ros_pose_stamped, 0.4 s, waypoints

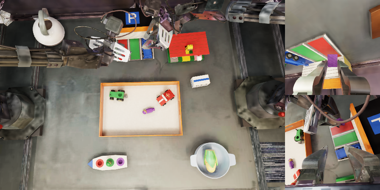R 232 -31 110, -5 71 -70, 96 -17 -24, 40. L 253 79 45, 60 -23 -77, 41 91 5, 19. Camera -108 -17 725, 22 1 -98, -4 -100 -2
right_pose: {position: {x: 0.2325, y: -0.0310, z: 0.1099}, orientation: {x: -0.735, y: -0.558, z: -0.211, w: 0.323}}
right_gripper: {position: 0.0396}
left_pose: {position: {x: 0.2530, y: 0.0792, z: 0.0450}, orientation: {x: 0.207, y: 0.917, z: -0.047, w: 0.338}}
left_gripper: {position: 0.0189}

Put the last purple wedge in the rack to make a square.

right_pose: {position: {x: 0.2356, y: -0.0286, z: 0.1293}, orientation: {x: -0.714, y: -0.529, z: -0.243, w: 0.390}}
right_gripper: {position: 0.0399}
left_pose: {position: {x: 0.2443, y: 0.1314, z: 0.0970}, orientation: {x: 0.389, y: 0.898, z: -0.076, w: 0.191}}
left_gripper: {position: 0.0070}
